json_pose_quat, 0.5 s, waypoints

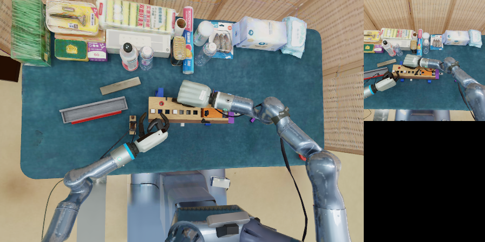R 449 88 156, -36 23 -90, 26 96 14, 0, tips -13 101 103, -34 106 135, -40 78 98, -55 78 85, -68 79 71. L 403 197 198, 87 -2 -49, -2 -100 0, 47, tips -4 92 126, 12 128 148, 17 79 86, 33 80 75, 51 81 70. Camera 352 246 948, 4 -20 -98, -1 -98 20
{"right": {"position": [0.449, 0.088, 0.156], "rotation": [0.199, -0.114, -0.969, -0.096], "gripper": 0.000, "thumb": [-0.013, 0.101, 0.103], "index": [-0.034, 0.106, 0.135], "middle": [-0.040, 0.078, 0.098], "ring": [-0.055, 0.078, 0.085], "little": [-0.068, 0.079, 0.071]}, "left": {"position": [0.403, 0.197, 0.198], "rotation": [0.004, 0.864, -0.008, 0.503], "gripper": 0.047, "thumb": [-0.004, 0.092, 0.126], "index": [0.012, 0.128, 0.148], "middle": [0.017, 0.079, 0.086], "ring": [0.033, 0.080, 0.075], "little": [0.051, 0.081, 0.070]}}

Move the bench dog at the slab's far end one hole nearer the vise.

{"right": {"position": [0.445, 0.081, 0.144], "rotation": [0.196, -0.113, -0.971, -0.078], "index": [-0.034, 0.105, 0.135]}, "left": {"position": [0.421, 0.197, 0.172], "rotation": [0.004, 0.866, -0.008, 0.500], "gripper": 0.037, "thumb": [-0.005, 0.094, 0.122], "index": [0.012, 0.124, 0.148]}}
